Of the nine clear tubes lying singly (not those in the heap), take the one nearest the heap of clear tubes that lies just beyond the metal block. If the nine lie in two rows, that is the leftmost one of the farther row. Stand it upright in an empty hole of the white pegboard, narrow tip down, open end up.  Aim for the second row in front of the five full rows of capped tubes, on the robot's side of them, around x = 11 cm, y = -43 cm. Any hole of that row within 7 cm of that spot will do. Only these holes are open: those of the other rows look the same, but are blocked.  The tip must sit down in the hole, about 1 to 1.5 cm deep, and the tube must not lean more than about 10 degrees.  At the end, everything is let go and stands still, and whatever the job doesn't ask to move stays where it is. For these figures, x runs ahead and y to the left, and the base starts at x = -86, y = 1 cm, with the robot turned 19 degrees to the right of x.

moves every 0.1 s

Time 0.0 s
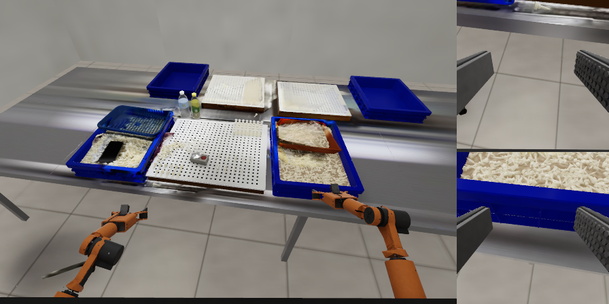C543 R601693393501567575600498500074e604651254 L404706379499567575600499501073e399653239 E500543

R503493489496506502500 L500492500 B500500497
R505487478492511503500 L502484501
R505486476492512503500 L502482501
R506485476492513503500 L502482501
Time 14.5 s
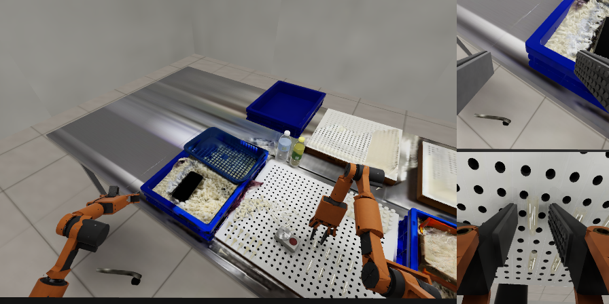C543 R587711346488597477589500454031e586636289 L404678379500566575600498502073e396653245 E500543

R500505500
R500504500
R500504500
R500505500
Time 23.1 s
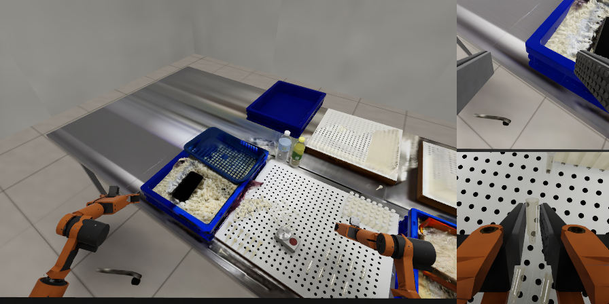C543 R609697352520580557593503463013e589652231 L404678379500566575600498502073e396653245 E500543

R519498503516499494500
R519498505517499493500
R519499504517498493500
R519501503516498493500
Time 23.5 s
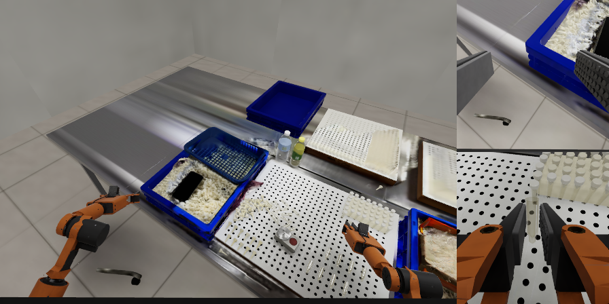C543 R618696355525560576594503466013e594650214 L404678379500566575600498502073e396653245 E500543

R519501503517499493500
R518501504517499493500
R518503503516499493500
R517503504517498494500
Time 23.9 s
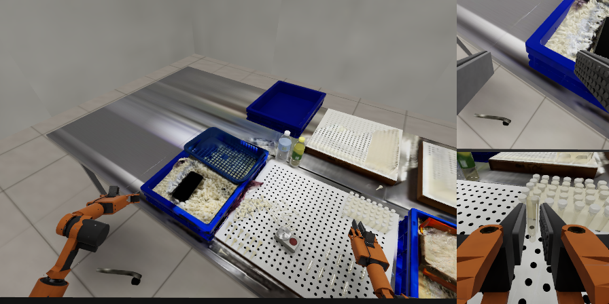C543 R626696357529535589595502469013e595648208 L404678379500566575600498502073e396653245 E500543

R517506504516498494500
R510503502509499496500
R506504502503500499500
R507508502502500499500
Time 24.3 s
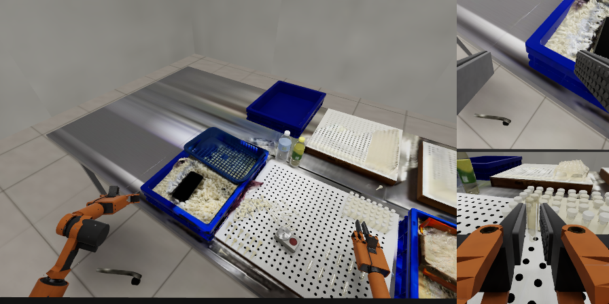C543 R630699358529522593595501470013e594649210 L404678379500566575600498502073e396653245 E500543

R507508502502500499500
R506506502502500499500
R505504502
R503504502
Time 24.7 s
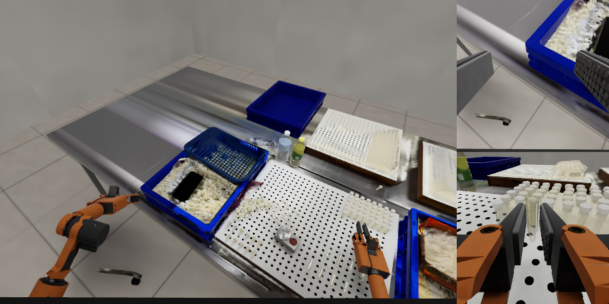C543 R632702358529520593595500470013e594650212 L404678379500566575600498502073e396653245 E500543

R503504501501500500500
R504503501
R503503501501500500500
R503503501502500500500
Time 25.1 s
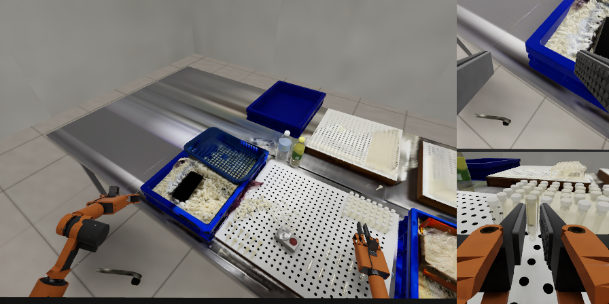C543 R634703359529518594595501470013e595650214 L404678379500566575600498502073e396653245 E500543

R502502501
hold
hold
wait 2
R501502500
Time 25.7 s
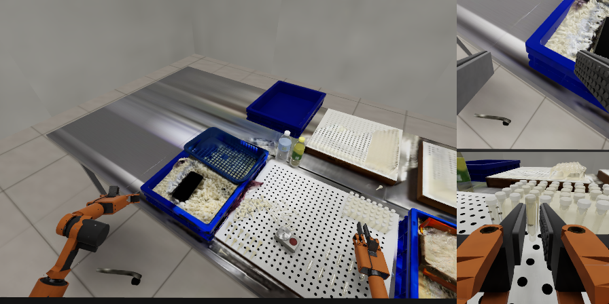C543 R634704359529518594595501470013e595650215 L404678379500566575600498502073e396653245 E500543

R502503501
R503503502
R503503502
R501504501
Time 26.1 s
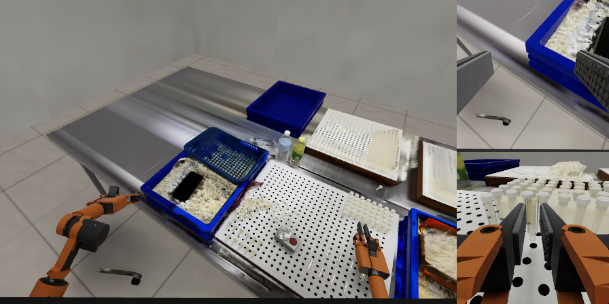C543 R635705359529518594595501470013e596650216 L404678379500566575600498502073e396653245 E500543

R500504500
R500502500
hold
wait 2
R500502500
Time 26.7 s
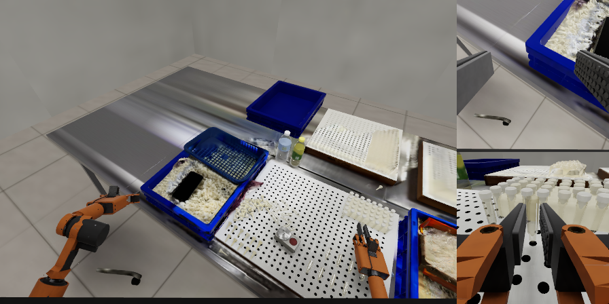C543 R635706359529518594595501470013e596651217 L404678379500566575600498502073e396653245 E500543

R500503499
R500503499
R500503500
R500504501
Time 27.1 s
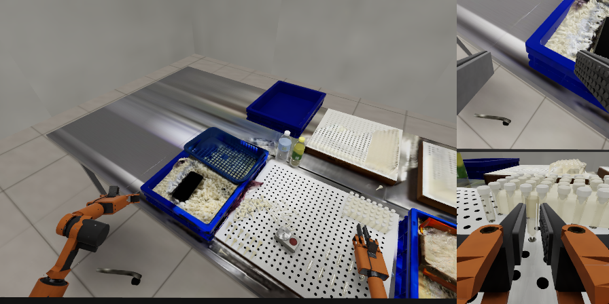C543 R635708359529518594595501470013e596651217 L404678379500566575600498502073e396653245 E500543

R500505500
R500503500
R500502500
R500504500
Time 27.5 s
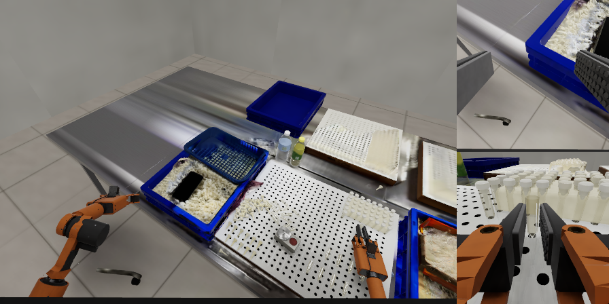C543 R635709359529517594595501470013e596651218 L404678379500566575600498502073e396653245 E500543

R500504500
hold
hold
hold
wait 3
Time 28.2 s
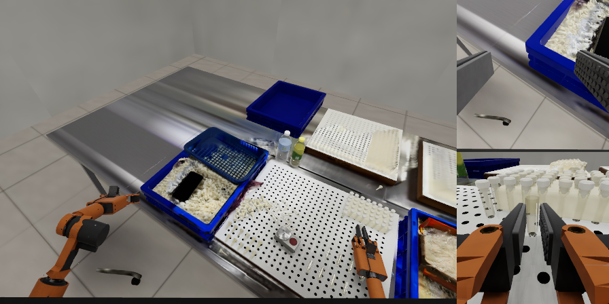C543 R635709359529517594595501470013e596651219 L404678379500566575600498502073e396653245 E500543

R500500500500500500528
R500500500500500500528
R500500500500500500519
hold
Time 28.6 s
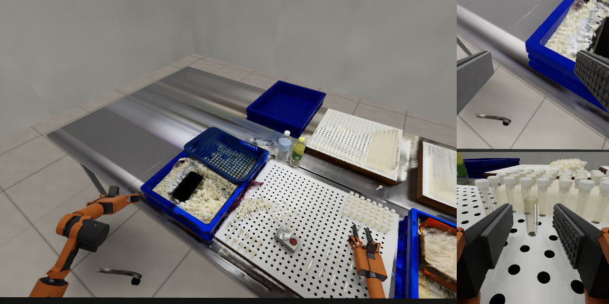C543 R635710359529517594595501470040e596651218 L404678379500566575600498502073e396653245 E500543

hold
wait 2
R497494492
R495489485
R494480477
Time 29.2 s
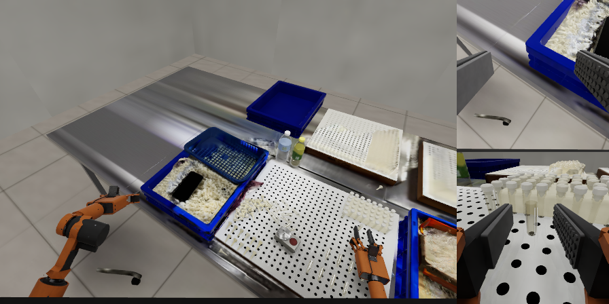C543 R634706355529517594595500470040e595650213 L404678379500566575600498502073e396653245 E500543

R492471474
R492466474
R493463476
R496480486
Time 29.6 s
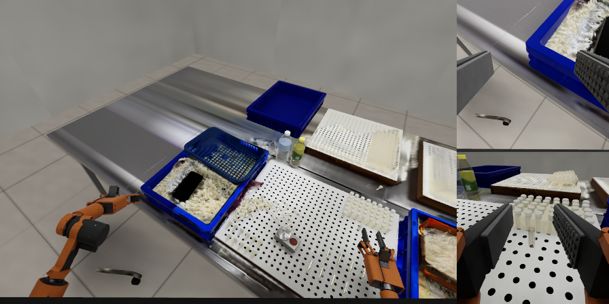C543 R632691345529517594595500470040e593645198 L404678379500566575600498502073e396653245 E500543

R499498496
hold
hold
hold
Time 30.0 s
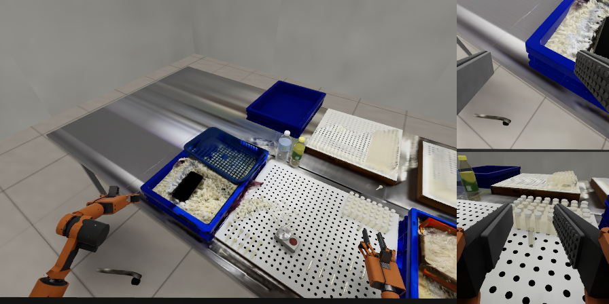C543 R631691345529517594595500470040e593644197 L404678379500566575600498502073e396653245 E500543

hold
hold
hold
hold
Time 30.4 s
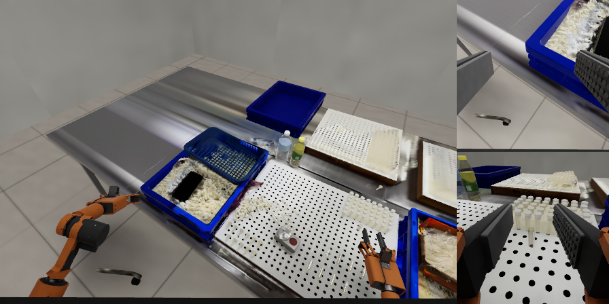C543 R631691345529517594595500470040e593644197 L404678379500566575600498502073e396653245 E500543

hold
hold
hold
hold
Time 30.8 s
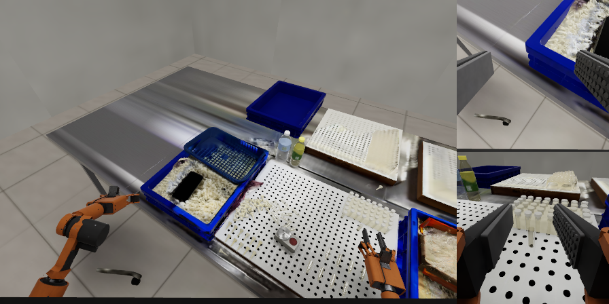C543 R631691345529517594595500470040e593644197 L404678379500566575600498502073e396653245 E500543

hold
hold
hold
hold
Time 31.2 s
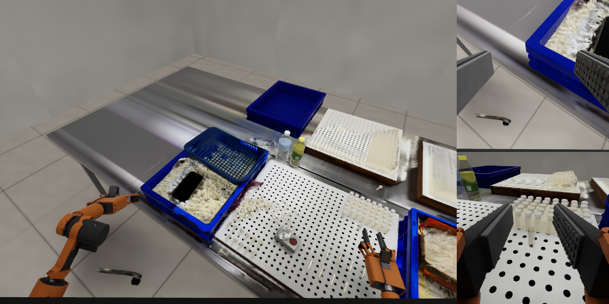C543 R631691345529517594595500470040e593644197 L404678379500566575600498502073e396653245 E500543

done
